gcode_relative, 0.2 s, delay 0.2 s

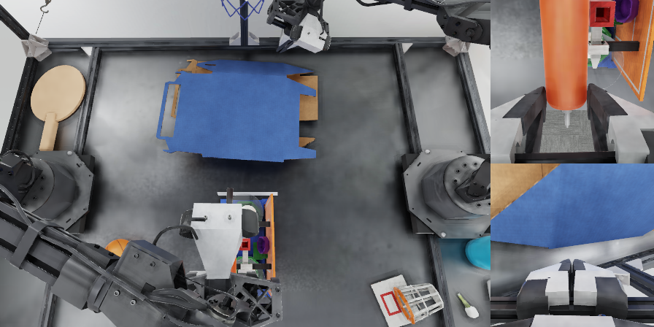R 380 -87 49, -8 40 -91, 10 91 39, 0. L -178 35 202, 10 1 -100, 1 -100 -1, 32. Camera -127 0 688, 29 1 -96, 0 -100 -1

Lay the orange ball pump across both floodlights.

T2 G91 G1 X-0.1 Y-0.7 Z-10.6 A-0.9 B0.3 C-0.5 S17.9
